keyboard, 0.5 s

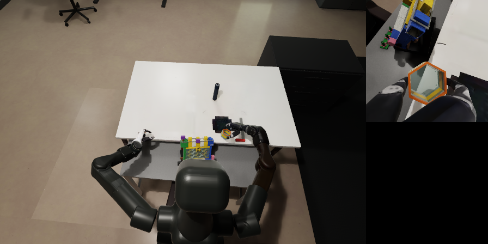R 300 1177 643, -61 78 -17, -30 -2 95, 57, tips -10 74 176, -10 145 187, -17 88 124, -37 96 123, -56 103 119. L -203 1192 639, 72 62 32, -51 15 85, 38, tips -10 91 166, -12 153 169, 6 108 114, 22 106 114, 43 109 112. Camera 1281, 1 85 53, 100 -1 0

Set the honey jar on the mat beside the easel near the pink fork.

R> a19 f27 s50 i11 q4 j4 x46 L> a66 f26 w25 k1 e3 j13 z6
